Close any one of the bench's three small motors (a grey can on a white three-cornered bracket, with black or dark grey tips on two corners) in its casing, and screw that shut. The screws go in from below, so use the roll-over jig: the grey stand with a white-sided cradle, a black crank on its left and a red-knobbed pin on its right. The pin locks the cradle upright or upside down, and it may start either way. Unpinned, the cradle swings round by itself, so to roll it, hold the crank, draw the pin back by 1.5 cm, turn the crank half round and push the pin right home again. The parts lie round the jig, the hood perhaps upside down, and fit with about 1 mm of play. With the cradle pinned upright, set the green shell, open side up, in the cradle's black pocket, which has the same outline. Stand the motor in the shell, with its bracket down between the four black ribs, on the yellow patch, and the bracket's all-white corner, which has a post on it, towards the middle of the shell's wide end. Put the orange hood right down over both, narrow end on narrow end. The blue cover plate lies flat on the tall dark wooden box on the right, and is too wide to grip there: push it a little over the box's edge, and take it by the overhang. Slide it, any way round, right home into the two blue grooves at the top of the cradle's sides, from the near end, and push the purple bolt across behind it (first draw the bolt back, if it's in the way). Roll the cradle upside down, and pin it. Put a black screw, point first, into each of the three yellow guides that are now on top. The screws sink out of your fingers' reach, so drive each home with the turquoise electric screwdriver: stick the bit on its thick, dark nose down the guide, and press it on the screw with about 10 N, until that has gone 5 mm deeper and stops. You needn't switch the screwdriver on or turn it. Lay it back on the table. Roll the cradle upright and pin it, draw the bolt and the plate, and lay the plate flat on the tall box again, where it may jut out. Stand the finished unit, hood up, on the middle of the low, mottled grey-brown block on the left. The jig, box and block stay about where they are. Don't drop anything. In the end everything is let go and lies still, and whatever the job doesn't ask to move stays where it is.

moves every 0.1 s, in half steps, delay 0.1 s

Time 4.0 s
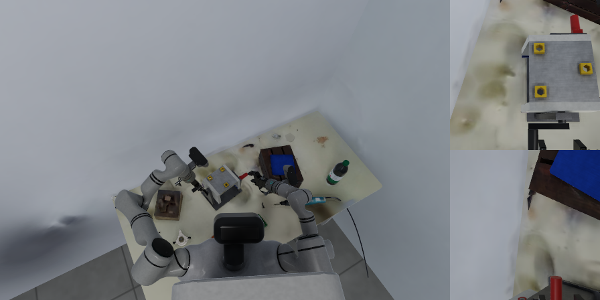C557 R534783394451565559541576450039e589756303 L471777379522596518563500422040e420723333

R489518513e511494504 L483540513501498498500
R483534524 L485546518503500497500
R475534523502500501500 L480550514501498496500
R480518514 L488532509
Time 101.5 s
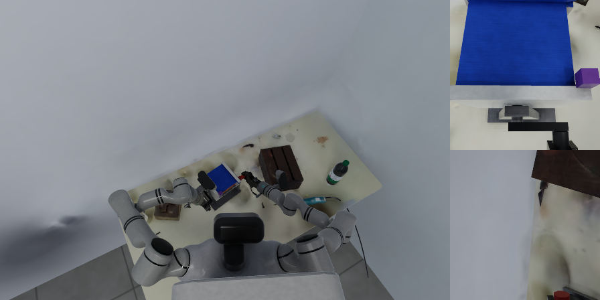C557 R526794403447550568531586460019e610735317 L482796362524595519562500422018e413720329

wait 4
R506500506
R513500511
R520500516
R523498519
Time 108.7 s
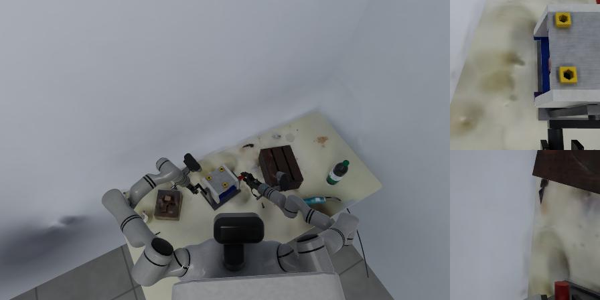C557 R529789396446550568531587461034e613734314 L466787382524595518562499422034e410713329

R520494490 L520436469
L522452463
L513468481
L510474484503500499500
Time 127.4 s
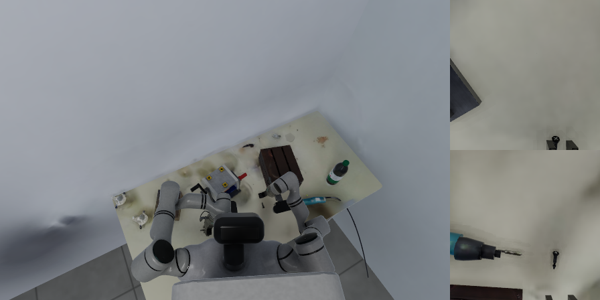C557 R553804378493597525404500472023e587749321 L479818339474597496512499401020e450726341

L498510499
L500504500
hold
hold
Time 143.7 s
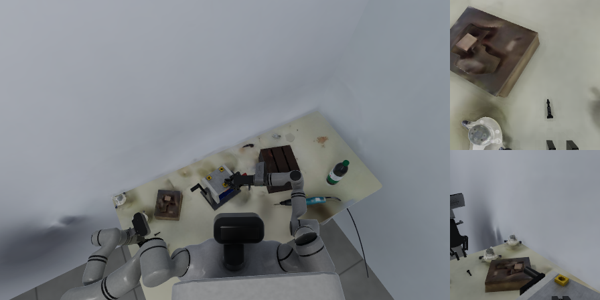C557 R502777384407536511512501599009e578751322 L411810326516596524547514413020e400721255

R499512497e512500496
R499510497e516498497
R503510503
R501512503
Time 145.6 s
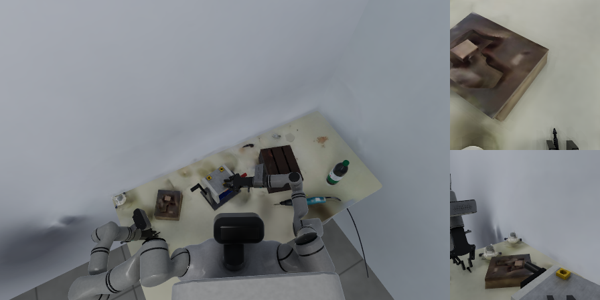C557 R502779384407536511513501599020e581751322 L420819333536591523554500416020e400730264

R501478498
R503484499
R500486500
R500488500
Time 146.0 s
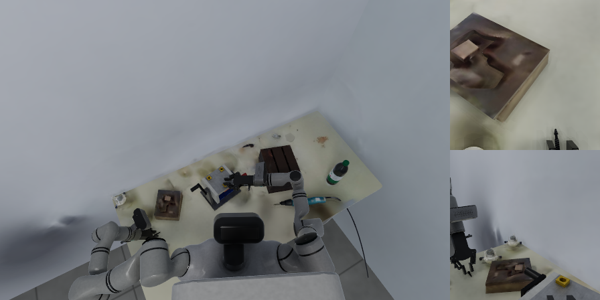C557 R502776384407536511513501599020e582750322 L420819333536591523554500416020e400730264

R501488498e521492501
R499486497e523492502
R502488501
R500496500
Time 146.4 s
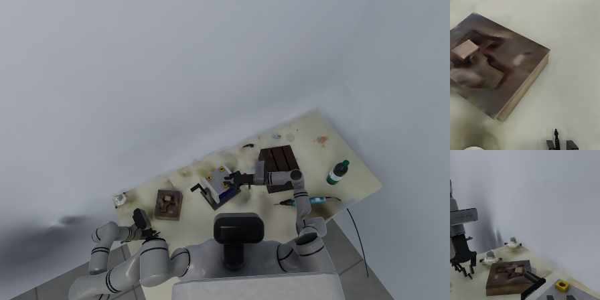C557 R502774384408536512513501599020e584749322 L420819333536591523554500416020e400730264

hold
R497500497
R497500497
R497500497
hold
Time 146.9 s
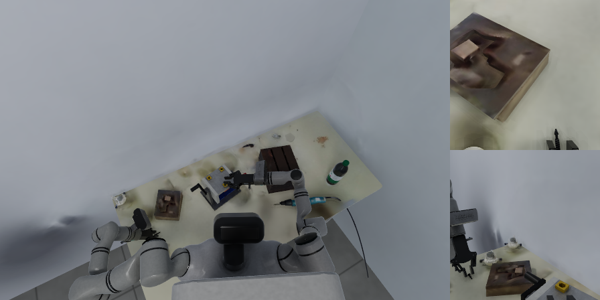C557 R502774384407536511512501599020e584749322 L420819333536591523554500416020e400730264

hold
hold
hold
L500502500
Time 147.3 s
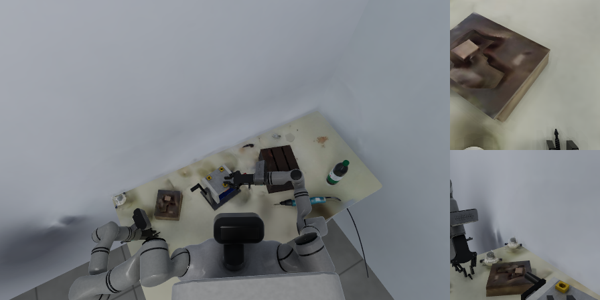C557 R502774384407536511512501599020e584749322 L420819333536591523554500416020e400730264

L500504500
L501506498
L500508500
L500508500
L500506500
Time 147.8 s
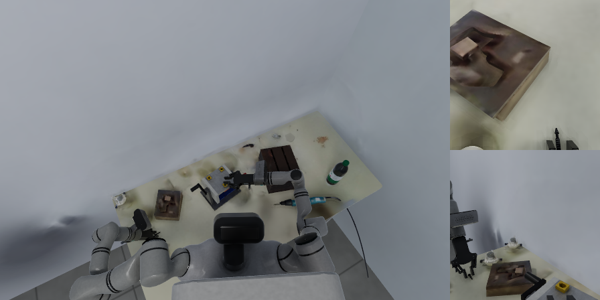C557 R502774384407536511512501599020e584749322 L419821333536591523554500416020e401731264

L500506500
L500500500
hold
L500498500
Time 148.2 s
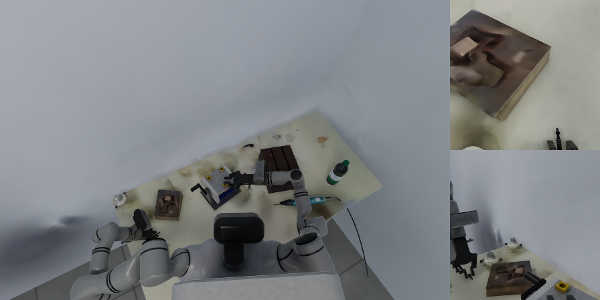C557 R502774384407536511512501599020e584749322 L419821333536590523554500416019e401731264

L499496497
L499498497
L498498499500500500480
L500500500500500500480
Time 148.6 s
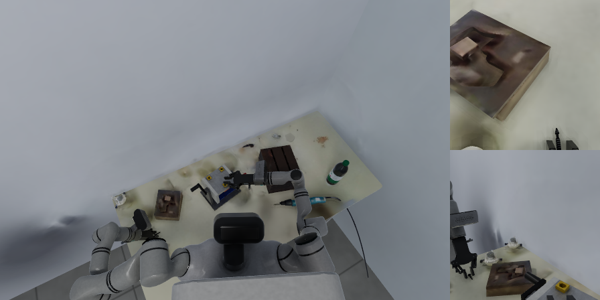C557 R502774384407536511512501599020e584749322 L420821333536590523554500416009e401731264

L500500500500500500490
L500500500500500500493
L500500500500500500493
L500500500500500500493
R518504498500500494500 L504470506502504505493
R537508498500498489500 L509442510504508508493
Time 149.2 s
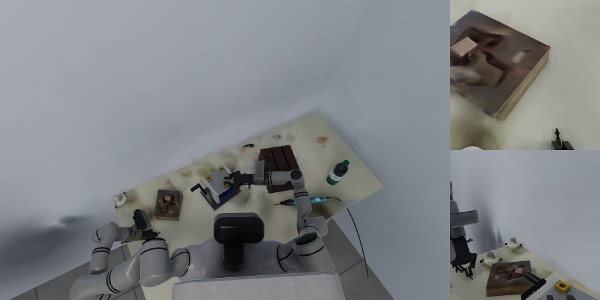C557 R503773383408537511512501599020e586748323 L421818333535591523554501416008e400730264

R543512498500496487500 L507438509504510508493
R549512498500496483500 L515450516507516517493
R556512499500496481500 L529454527511524523493
R560514498501496479500 L533456533512528526493
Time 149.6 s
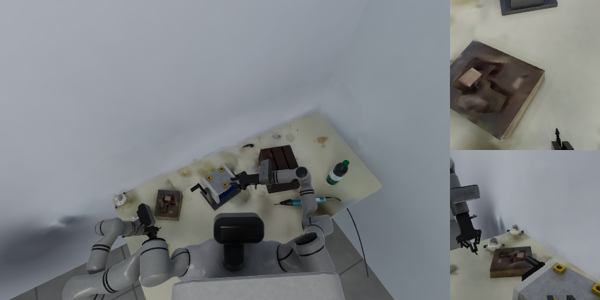C557 R513776383412547509510500600020e590745324 L425807337528593525543511410008e397725266

R563516497500496481500 L531456532511528527493
R563516497500496481506 L535456534511528527493
R562516499500496481506 L536456536512528526493
R562516499500496483509 L538456541512528526493
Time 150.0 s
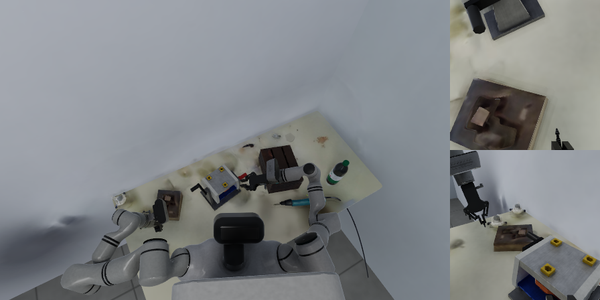C557 R526779382419559506506499600026e597740325 L433797345514595529520525405008e394724279

R563516497500496483506 L540458544512528526493
R560514498501498485509 L543460545508530524493
R556512499500498487507 L549462547505528521493
R541510498499498491500 L536470536505520515493
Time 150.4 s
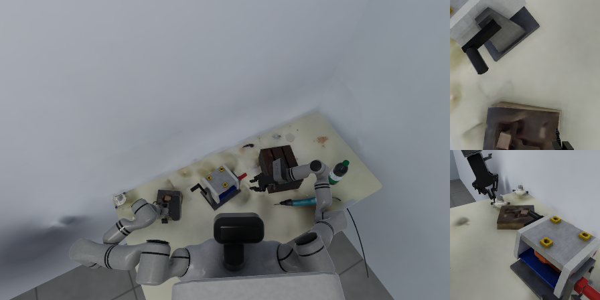C557 R538782381425566505504498600036e601737326 L441790353505595531499531405008e396723298

R541510498500498489507 L539472535507520515493
R547512498500498487507 L543472539507522522493
R539510499501498492500 L540476536507518515493
R541510498499498491506 L539476535512518515493
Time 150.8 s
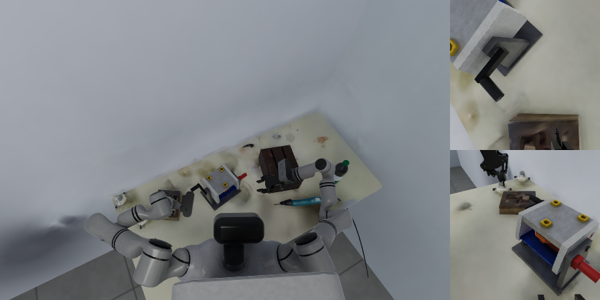C557 R544783381429570504503497600042e603734326 L448785359498594535484534407008e402722314

R553512495500498489505 L543474541514520520493
R539508499501498492500 L538480530511516512493e537484556
R539510499499498491506 L536482530511516512493e539478552
R550512497500498487505 L539476539514522520493
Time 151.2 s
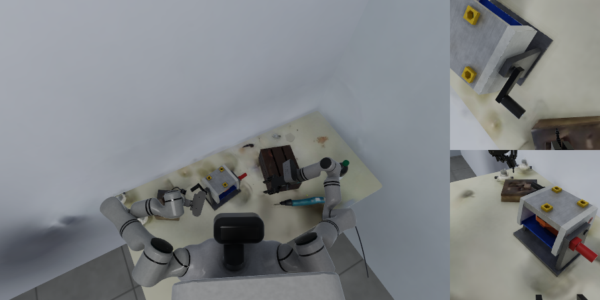C557 R553785380433574503501497600049e605732326 L454782365492590542470538413008e411720326

R539508499499500491500 L535480532511516512493
R539510497499498491500e501494504 L538482530508516513493
R548512496500496489500 L541480540510520520493
R537508498499498491500 L540482531508518513493e546468538
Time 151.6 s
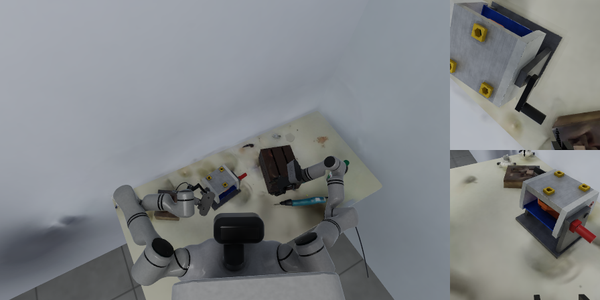C557 R562787380439579502499497600051e607729327 L462777373487585550454540421008e420716335

R539508499499500491505 L538484530507518515493e547462536
R547510498500498489505 L544480543510522520493
R539510497499498491500 L540484531508516513493
R539508499501498492500 L541486529508516513493
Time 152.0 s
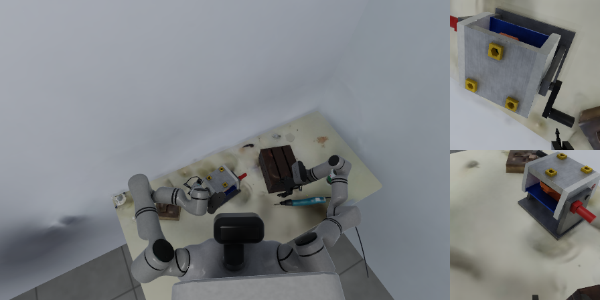C557 R570789380444583501498498600056e608727327 L470774380485581557441538429008e431711342

R548510496500498489500 L545484540510522520493
R539508497499500491500 L538486530508516513493e543472517
R539508497500498489500 L539490529507516515493e544472514
R552512497500496487500 L543488541509522522493
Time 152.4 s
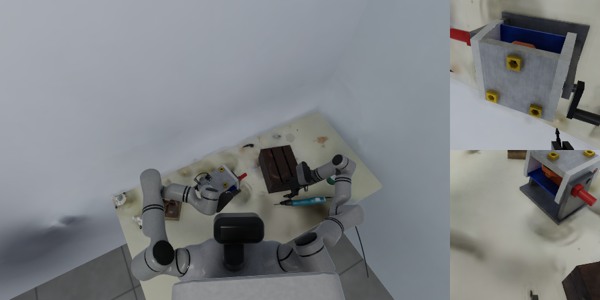C557 R579791379450587500496497600056e610724328 L477771388482575564426532441008e442707345

R563514497499498485500 L555490543513528524493
R562512499499498485500 L550496539513528524493
R562512499502496484500 L547502536511526523493
R562512499500498483500 L547502536511526523493
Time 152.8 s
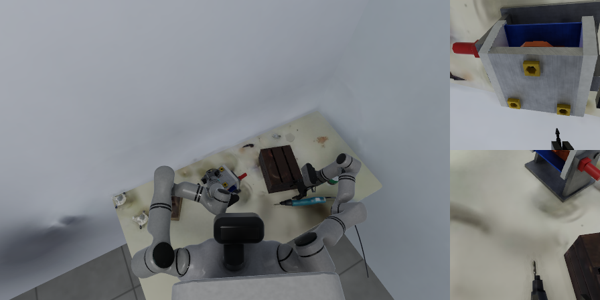C557 R590793378458591499493498600056e611721329 L485771395482567572413523457008e450705347

R563512497500498483500 L546506533511526523493
R562512499500496481500 L542508532513526524493
R558512497500496483500 L539508529512524521493
R547508498501498485500 L534508523508520518493
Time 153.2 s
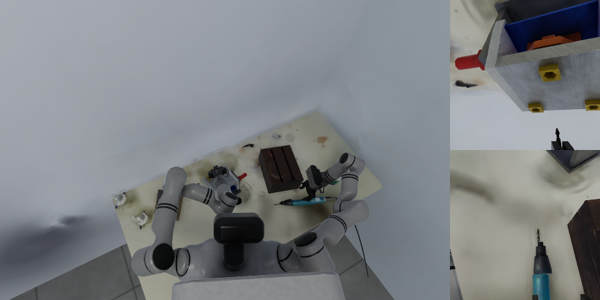C557 R603796378471596498490499600056e611719329 L494772403486557581403509477008e458705346

R539506499500498487500 L527506518507516515493
R522504497499498491500e495504502 L516504508504510508493
R518504498500500494500 L511508504501506503493
R515506499499498496500 L507512505501504504493
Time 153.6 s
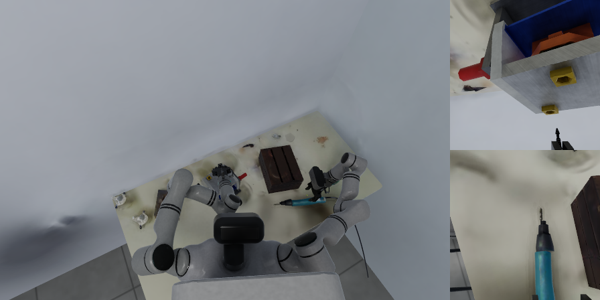C557 R608797378477597498490499599056e612718329 L497773405488554584402504483008e461707346

R518508498499498496500 L505514504501504504493e498526495
R515504499500498494500 L506512502e495530496
R515502499500498494500 L502514501502502501493
R516502497 L504512501
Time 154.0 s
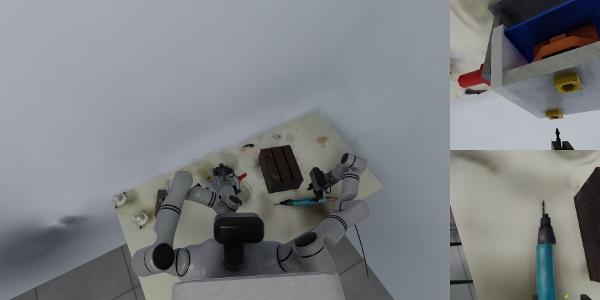C557 R611798377480598498488500599056e612718329 L498775406489552584401502485008e461710345

R515504499499500496500 L504512501501502503493
R515504499 L504510501
R507502498 L503506499
R504500499
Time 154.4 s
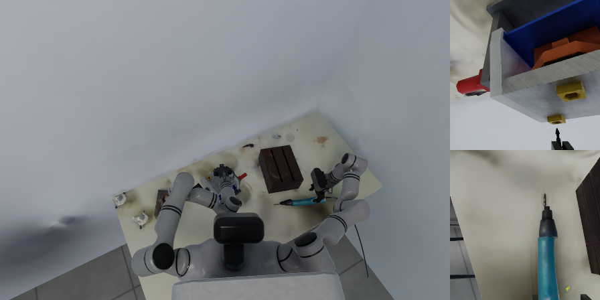C557 R613798377482598498488500599056e612718329 L498777406489552585401501486008e461711345

hold
hold
hold
hold
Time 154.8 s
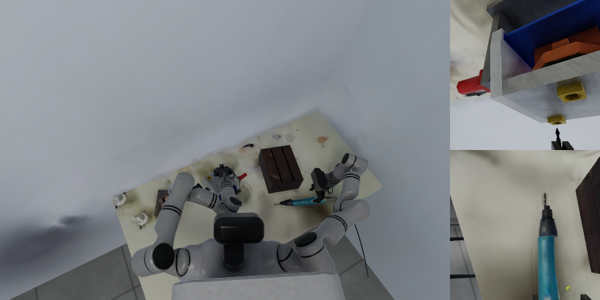C557 R613798377482598498488500599056e612718329 L498777406489552585401501486008e461712345

L500506500
L500512500
L500512500
L502512501
L502512501
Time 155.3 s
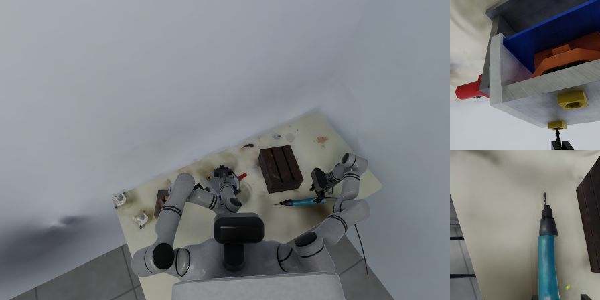C557 R614798377482598498488500599056e612718329 L499779406489552585401501486008e462713344

L501512498
L500512500e495516496
L500512500e495516496
L501512498
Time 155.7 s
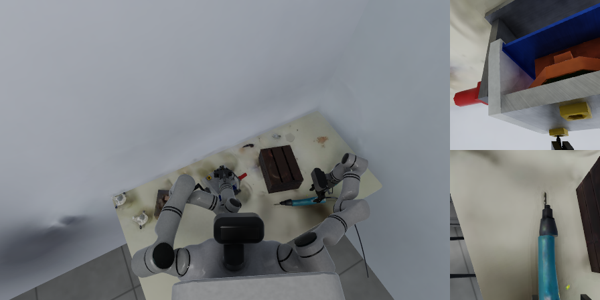C557 R614798377482598498488500599056e612718329 L498781406489552585401501486008e462715344

L500506500
hold
hold
hold
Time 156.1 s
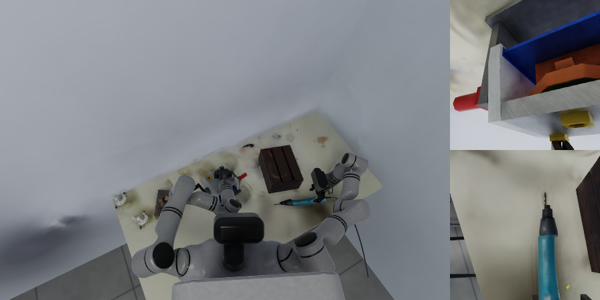C557 R614798377482598498488500599056e611719329 L499782406489552585401501486008e462716344

R476518496 L499500502499500502514
R452536491 L499500502499500502513
R437548486498498499500 L500500500500500500510
R456536486
R461540490
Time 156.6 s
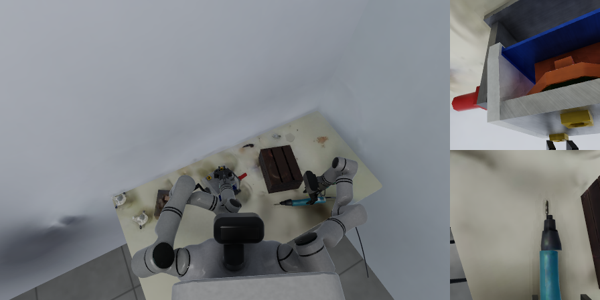C557 R604805376483599498488500599056e610725326 L499782406489552585401501486020e462716344

R465550492
R467542490
R483534494
R494534498
